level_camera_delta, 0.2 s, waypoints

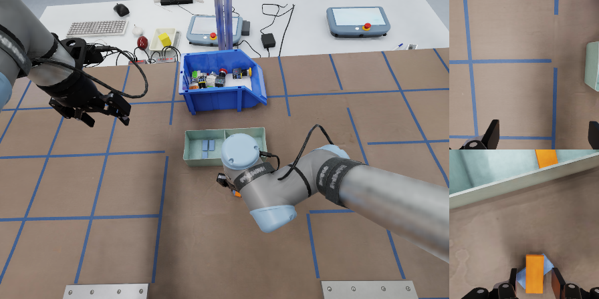R 12 672 163, -1 100 0, 96 0 -27, 40. L -314 421 276, 0 100 0, 100 0 0, 89. Camera 696, -5 91 42, 100 5 0

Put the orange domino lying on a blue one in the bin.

R501502500500500499460 L500500500500500500501
